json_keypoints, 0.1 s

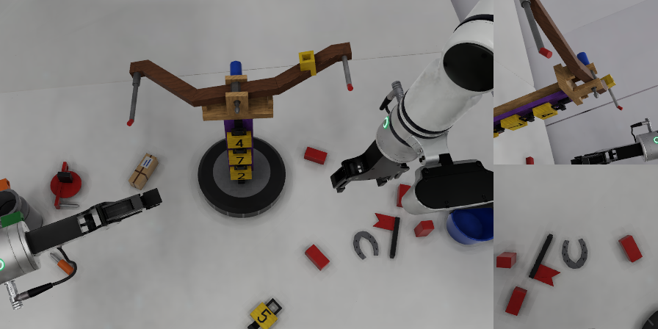R 370 -227 179, 10 9 -99, -9 99 8, 57. L 332 66 271, 34 -93 -12, -31 -23 92, 23. Camera 93 -28 799, 46 -5 -89, -11 -99 0
{"right": {"points": [358.1, -238.2, 298.3, 373.9, -265.5, 176.2, 367.1, -188.6, 182.7]}, "left": {"points": [291.6, 178.0, 284.3, 325.4, 61.1, 290.1, 338.6, 70.7, 250.9]}}

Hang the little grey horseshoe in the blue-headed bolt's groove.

{"right": {"points": [349.2, -252.8, 245.8, 358.2, -287.7, 124.9, 348.5, -210.7, 126.9]}, "left": {"points": [290.0, 177.9, 282.0, 324.0, 61.0, 287.5, 337.0, 70.6, 248.6]}}
